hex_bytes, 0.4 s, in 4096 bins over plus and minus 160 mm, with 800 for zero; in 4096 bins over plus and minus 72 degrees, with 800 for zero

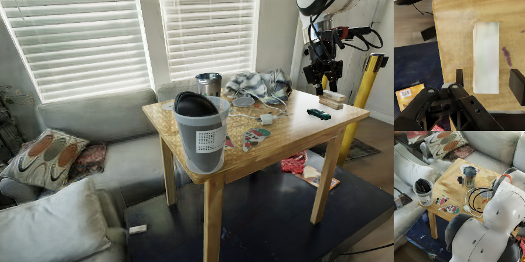R 425 241 669, 12 91 -40, -96 0 -29, 54. Camera 284, -3 48 88, 100 7 0

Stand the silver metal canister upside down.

800800800800800800644
